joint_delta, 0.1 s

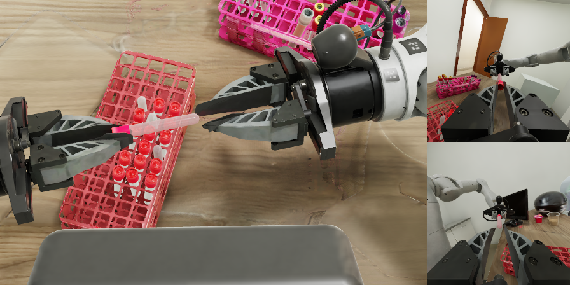R joints -35 -34 8 -91 76 -5 68, 329 -13 242, -23 97 1, 93 22 -30, 26. L joints 158 20 -109 -115 -91 -38 -42, 310 74 243, 23 -97 0, -93 -22 29, 13. Camera 6 -4 842, 44 -2 -90, -1 -100 1

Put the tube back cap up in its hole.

R503515504525506496537500 L454487518486519552520487
